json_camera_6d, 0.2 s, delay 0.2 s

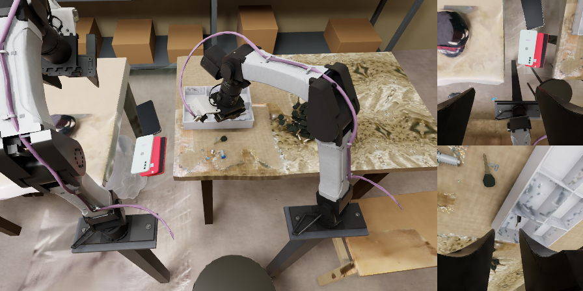R 36 -103 874, -20 47 86, -52 -79 32, 34. L -346 -157 665, -6 9 99, 100 -5 6, 87. Camera 777, 1 -55 -83
{"right": {"position": [0.036, -0.103, 0.874], "rotation": [-0.831, 0.385, -0.402, -0.521, -0.793, 0.316], "gripper": 0.034}, "left": {"position": [-0.346, -0.157, 0.665], "rotation": [-0.059, -0.994, 0.089, 0.997, -0.054, 0.062], "gripper": 0.087}}

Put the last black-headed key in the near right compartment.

{"right": {"position": [0.015, -0.059, 0.896], "rotation": [-0.833, 0.446, -0.328, -0.552, -0.713, 0.432], "gripper": 0.034}, "left": {"position": [-0.346, -0.157, 0.665], "rotation": [-0.059, -0.994, 0.088, 0.997, -0.053, 0.062], "gripper": 0.087}}
